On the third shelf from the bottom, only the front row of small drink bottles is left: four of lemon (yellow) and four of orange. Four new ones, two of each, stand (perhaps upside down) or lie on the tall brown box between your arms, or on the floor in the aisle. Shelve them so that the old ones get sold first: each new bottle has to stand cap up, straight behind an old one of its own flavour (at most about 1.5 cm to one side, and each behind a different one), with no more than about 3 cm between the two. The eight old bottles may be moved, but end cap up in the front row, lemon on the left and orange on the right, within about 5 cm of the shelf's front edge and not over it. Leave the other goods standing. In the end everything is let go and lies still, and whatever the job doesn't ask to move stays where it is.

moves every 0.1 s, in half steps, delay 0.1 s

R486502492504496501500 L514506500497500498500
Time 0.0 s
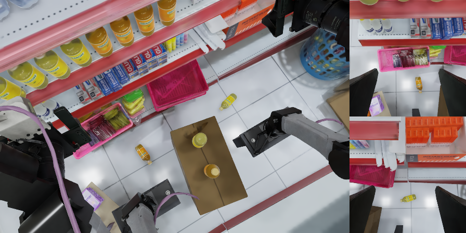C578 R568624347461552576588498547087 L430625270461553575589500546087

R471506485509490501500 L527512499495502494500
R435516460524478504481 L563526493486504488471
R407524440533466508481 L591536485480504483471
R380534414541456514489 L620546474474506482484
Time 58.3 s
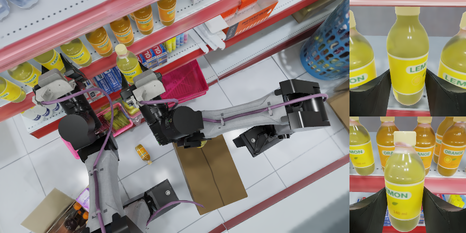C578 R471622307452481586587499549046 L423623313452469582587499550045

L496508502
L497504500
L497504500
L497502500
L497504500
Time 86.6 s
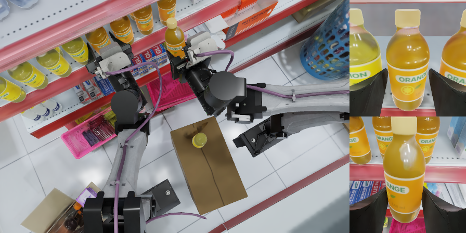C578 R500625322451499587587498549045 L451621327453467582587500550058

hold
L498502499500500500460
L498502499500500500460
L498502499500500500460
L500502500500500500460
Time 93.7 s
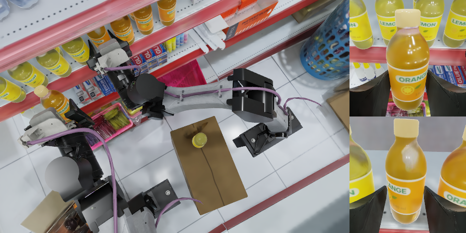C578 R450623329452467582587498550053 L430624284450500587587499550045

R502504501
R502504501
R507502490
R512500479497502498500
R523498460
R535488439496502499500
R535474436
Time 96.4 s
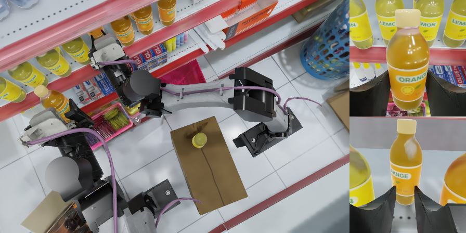C578 R449623331453471583587498549026 L430624284450500587587499550045

hold
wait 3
R508502486
R516502474
R535502439
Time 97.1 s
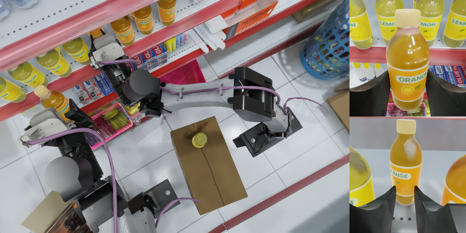C578 R449622331453470583587499549026 L430624284450500587587499550045

R556506410
R574500381500496486500
R586486373500494478500
R602500396501480457500 L510500510
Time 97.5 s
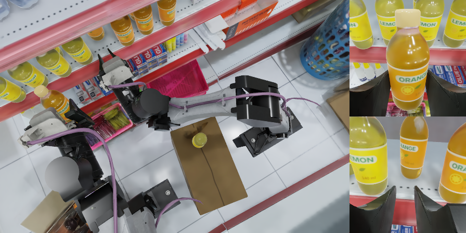C578 R457629312444476579583488555026 L431624284450500587587499550045

R607526416503468436500 L523500519
R614544428498456433540 L555502541498500499490
R609546427488446443540 L573504556
R606552418478436448533 L575504560496492499490
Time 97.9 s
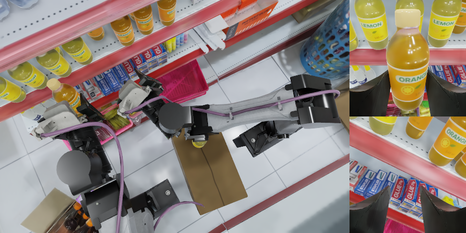C578 R476640303425510566554453570067 L445625293458501591591499542045

R605558410471430451511 L564498552496484499490
R607560399462426449506 L534486531500478500490
R610564394458424444500 L513472516503478502490
R617568391455426442500 L492468501506478502490
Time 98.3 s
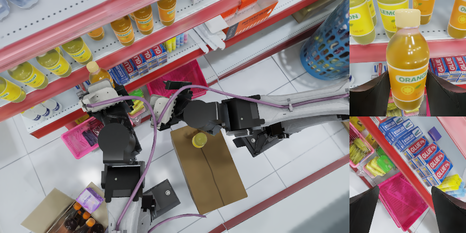C578 R494650292419546536513454588076 L455628300457504590590501543045

R621572397455430442500 L484468499506484502490
R616564403457438446500 L487472498504488501490
R611556411461442451500 L492472501504492501490
R593540426467450460500 L493474503504496501490
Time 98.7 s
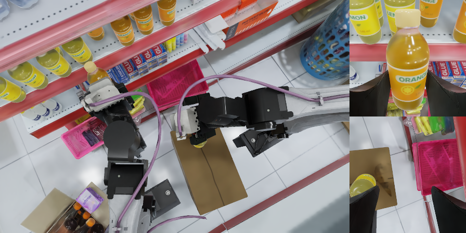C578 R516665279441580500472479594076 L454627299451503587587501549045

R578528437470458469500 L495476504
R553512452478468482500 L496482502
R535504464484474491500 L499490502
R519498479491482499500
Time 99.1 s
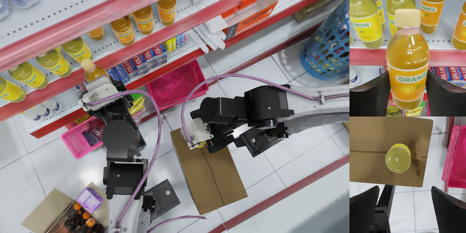C578 R527669271457588479455499589076 L453624299451501587587500549045

R510496490496488502500
R505496496499492504500
R503496500502494504500
R504496501502496504500
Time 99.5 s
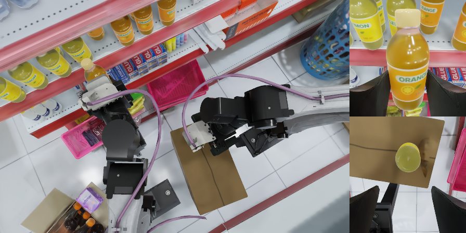C578 R528669269459588476452502588076 L453624299451501587587500549045

R503496502502496504500
R503498502
R504498501
hold
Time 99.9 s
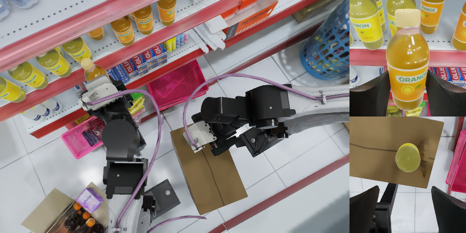C578 R527668270457587475451500587076 L453624299451501587587500549045

R504504501
R504506501
R503506500
R503506500
R503506500 L511500512
R503504500 L521500522498500499490
